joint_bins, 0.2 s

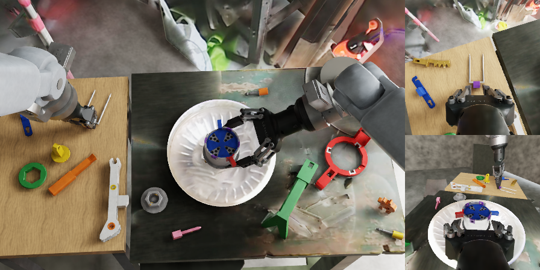R joints -4 70 -58 46 44 17 -69, 509 50 37, -24 84 -49, 96 29 2, 78. L joints -45 -58 141 -81 -139 23 3, 553 348 14, 23 -6 -97, -19 -98 1, 30. Camera 92 60 959, 43 4 -90, 8 -100 0

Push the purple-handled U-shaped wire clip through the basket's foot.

128 127 128 130 128 127 130 93 128 129 128 129 129 128 130 0
